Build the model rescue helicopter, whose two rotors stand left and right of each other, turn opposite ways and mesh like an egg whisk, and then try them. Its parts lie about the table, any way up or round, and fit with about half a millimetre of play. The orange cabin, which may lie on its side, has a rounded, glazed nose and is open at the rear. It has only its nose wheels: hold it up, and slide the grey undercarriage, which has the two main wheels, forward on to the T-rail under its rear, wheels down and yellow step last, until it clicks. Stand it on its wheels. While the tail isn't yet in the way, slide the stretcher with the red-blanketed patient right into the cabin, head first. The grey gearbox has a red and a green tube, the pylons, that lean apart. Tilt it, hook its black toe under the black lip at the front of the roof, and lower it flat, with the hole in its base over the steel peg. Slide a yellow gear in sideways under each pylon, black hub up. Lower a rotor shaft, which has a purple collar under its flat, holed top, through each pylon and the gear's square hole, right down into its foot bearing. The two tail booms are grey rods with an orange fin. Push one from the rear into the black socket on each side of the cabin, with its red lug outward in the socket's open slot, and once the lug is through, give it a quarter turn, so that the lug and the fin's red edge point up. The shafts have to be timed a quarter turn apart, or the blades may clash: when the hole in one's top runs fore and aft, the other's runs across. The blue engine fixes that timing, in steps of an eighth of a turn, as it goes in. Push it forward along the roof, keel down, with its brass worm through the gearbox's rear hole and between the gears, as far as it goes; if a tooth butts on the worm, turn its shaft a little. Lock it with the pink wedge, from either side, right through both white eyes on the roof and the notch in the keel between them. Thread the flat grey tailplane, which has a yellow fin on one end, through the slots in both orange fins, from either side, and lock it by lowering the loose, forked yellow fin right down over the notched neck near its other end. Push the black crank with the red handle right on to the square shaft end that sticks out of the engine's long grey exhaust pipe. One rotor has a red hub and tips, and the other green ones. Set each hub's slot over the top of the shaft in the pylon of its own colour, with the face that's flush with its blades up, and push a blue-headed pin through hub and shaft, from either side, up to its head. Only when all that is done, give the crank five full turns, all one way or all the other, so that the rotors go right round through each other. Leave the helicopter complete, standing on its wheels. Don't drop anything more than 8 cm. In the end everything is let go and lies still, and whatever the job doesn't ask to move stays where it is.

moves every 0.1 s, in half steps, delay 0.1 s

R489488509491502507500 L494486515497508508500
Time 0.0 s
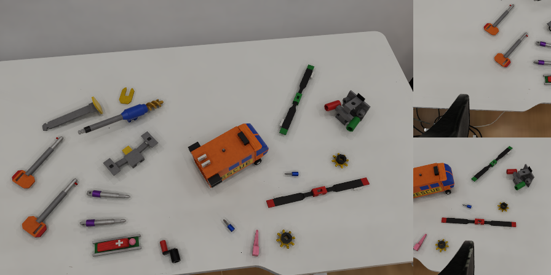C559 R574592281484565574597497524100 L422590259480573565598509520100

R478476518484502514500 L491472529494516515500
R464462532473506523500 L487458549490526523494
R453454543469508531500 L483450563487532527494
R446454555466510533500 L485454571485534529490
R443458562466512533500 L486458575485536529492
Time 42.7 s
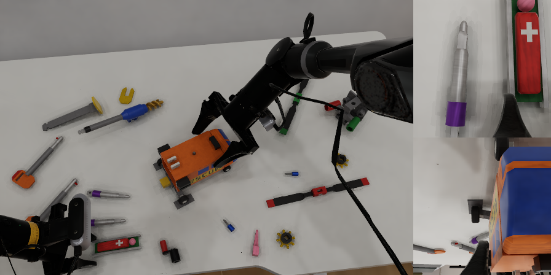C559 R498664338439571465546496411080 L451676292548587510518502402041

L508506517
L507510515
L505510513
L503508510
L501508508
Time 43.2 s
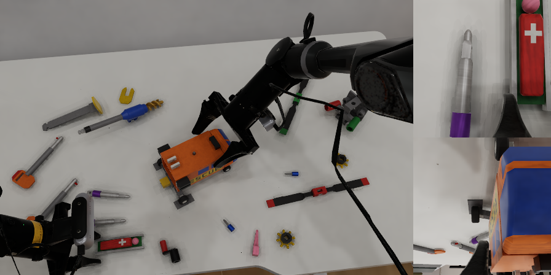C559 R498664338439571465546496411080 L452677293549586512518503402041

L499508508
L499508510
L499508508
L499508506
L497508506
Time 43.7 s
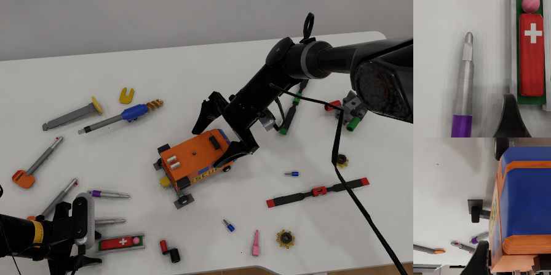C559 R498664338439571465546496411080 L452677293549586512518504402041

L498508504
L498508504
L498508504
L498508504
L498508504
L498508504
L498508504
L498508504
L498508504500500502476
L498508504500500502476
L496508500498500502487
L496506496
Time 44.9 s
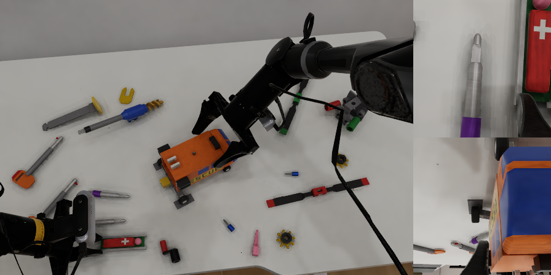C559 R498664338439571465546496411080 L452678294549586512518504402018

L496500502
L499496506
L499496506
L500480504
L500464502
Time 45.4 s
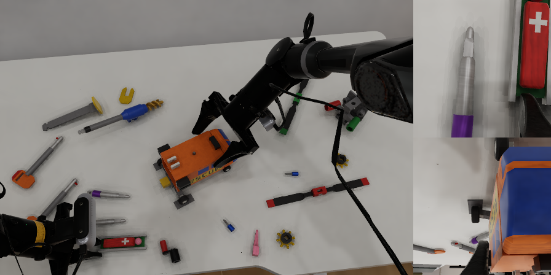C559 R498664338439571465546496411080 L452678294548587512518503402018

L500450500
L501442492
L501460490
L501478490
L501490492
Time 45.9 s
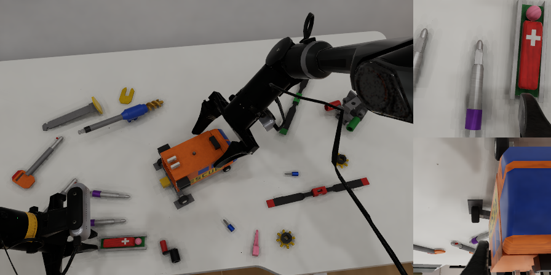C559 R498664338439571465546496411080 L452670295548587513519504402018

L501494492
L501494492
L501494492
L500496496
hold
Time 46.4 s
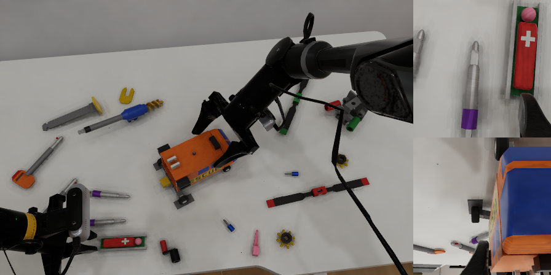C559 R498664338439571465546496411080 L452669294548587512518504402018

hold
hold
L498500500500500502527
L500500500500500500527
L500500500500500500514
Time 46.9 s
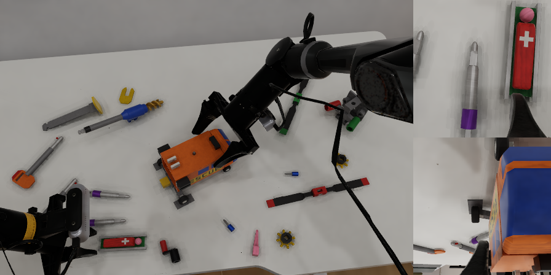C559 R498664338439571465546496411080 L452669294548587512518504402043

hold
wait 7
R515484508
R531466515
R523446514500504498500
R507436509502506496500
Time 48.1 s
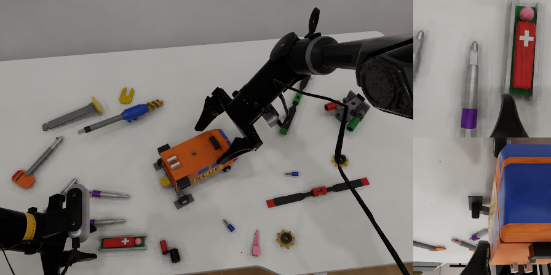C559 R501659340439571466545496411080 L452669294548587512518504402044

R469456489501510494490
R441480472501512494490
R420498461501514494495
R438504473500512496500
R440504476500516498492
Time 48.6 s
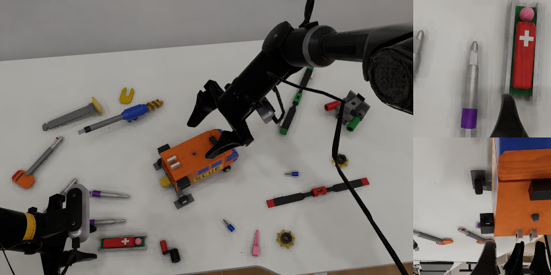C559 R492654335440574470540495408069 L452669294548587512518504402044

R437506471500518496492
R429510466502520496500
R422514454503520494493
R425516448501520494493
R429516448501522494500
